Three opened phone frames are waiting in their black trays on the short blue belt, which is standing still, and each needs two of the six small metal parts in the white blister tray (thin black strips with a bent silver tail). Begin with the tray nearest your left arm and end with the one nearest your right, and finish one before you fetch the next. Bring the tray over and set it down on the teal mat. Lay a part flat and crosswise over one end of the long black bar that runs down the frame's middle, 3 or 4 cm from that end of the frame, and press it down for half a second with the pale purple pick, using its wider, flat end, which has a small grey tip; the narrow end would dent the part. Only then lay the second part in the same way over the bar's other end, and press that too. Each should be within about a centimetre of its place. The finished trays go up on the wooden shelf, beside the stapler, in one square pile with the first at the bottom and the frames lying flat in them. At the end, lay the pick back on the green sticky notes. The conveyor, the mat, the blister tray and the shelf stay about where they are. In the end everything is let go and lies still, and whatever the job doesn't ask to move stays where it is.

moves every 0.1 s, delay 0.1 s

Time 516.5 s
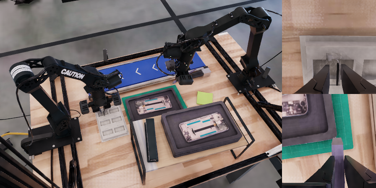C553 R544701423485599498485500599009 L456719388501600500595500531010

L501486500
L501487500
L501492500
L500497500
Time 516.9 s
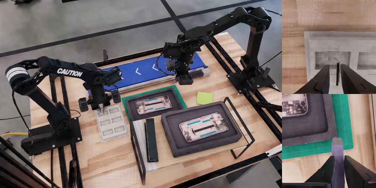C553 R544701423485599498485500599009 L456714388500600500595500531010

hold
hold
L503499502
L514495506501501499490
L527491510
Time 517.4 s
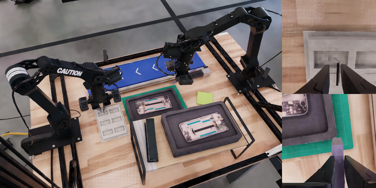C553 R544701423485599498485500599009 L457714389500600500595500531010

L540488513501502498490
L550488514501502498490
L556489513501503498490
L560492511501503498490
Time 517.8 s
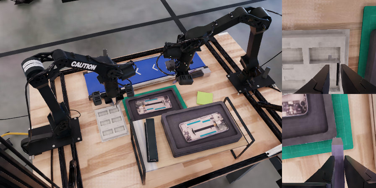C553 R544701423485599498485500599009 L474710394503600501596497528010

L559495508501503498490
L555498504500502498490
L547500501500502498490
L536502500
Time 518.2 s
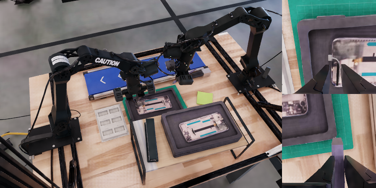C553 R544701423485599498485500599009 L497708397506600502597494524010

L522502500
L509501500
hold
hold
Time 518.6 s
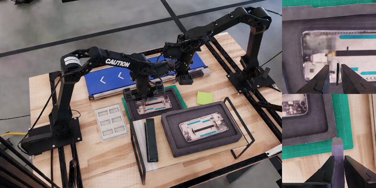C553 R544701423485599498485500599009 L504709397506600502597494523010

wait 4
L499505500
L500510500
L500508501
L500507500
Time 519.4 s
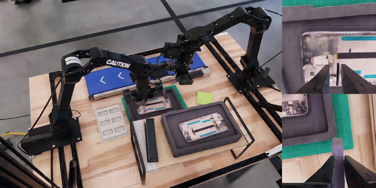C553 R544701423485599498485500599009 L504711397506600502597494523010

L500508501
L500507501
L501506500
L500505500
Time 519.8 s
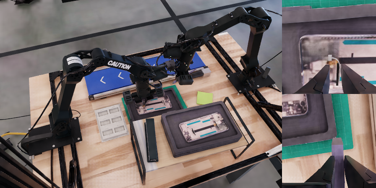C553 R544701423485599498485500599009 L504714397506600502597494523010

L500504500
L500503500
hold
hold
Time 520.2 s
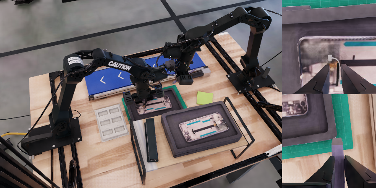C553 R544701423485599498485500599009 L504715397506600502597494523010

L500499500500500499514
L501499501500500499514
L500500501500500500511
hold
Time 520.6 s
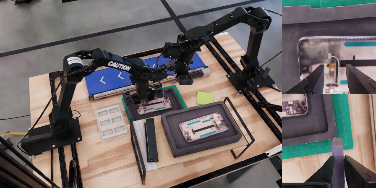C553 R544701423485599498485500599009 L504715397506600502597493524022

hold
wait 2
L500496500
L500492499
L501487500
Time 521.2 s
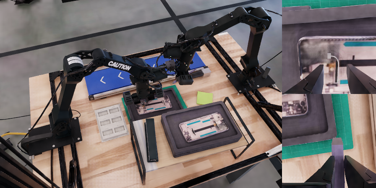C553 R544701423485599498485500599009 L504715397506600502597494524022

L500485501
L500485500
L501489500
L500495500
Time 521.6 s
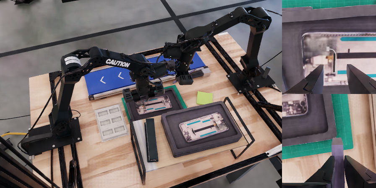C553 R544701423485599498485500599009 L504709397506600502597494524022

L501498500
hold
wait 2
L498498500501502499500
L492494497503507499500
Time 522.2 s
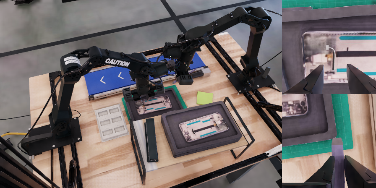C553 R544701423485599498485500599009 L504708397506600502597493523022

L483489495506514498500
L476485492509520497500
L468484491512524498500
L463486491514527498500
